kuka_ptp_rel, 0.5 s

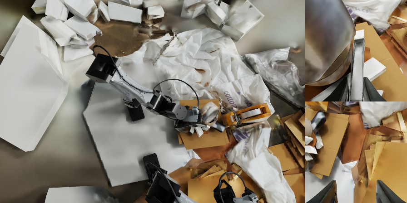R joints -44 89 84 -89 -36 -50, 249 -293 239, 38 45 -81, 17 -89 -42, 43. L joints -45 61 23 4 -7 -15, 245 -19 139, 68 -49 -55, -49 -86 15, 17. Camera 20 -84 1113, 7 22 -97, 95 -30 0

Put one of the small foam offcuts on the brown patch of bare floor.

R: GRIP(41.9)
L: PTP_REL {A1 0.16, A2 -0.07, A3 -0.37, A4 0.36, A5 0.28, A6 0.09}
L: GRIP(1.3)
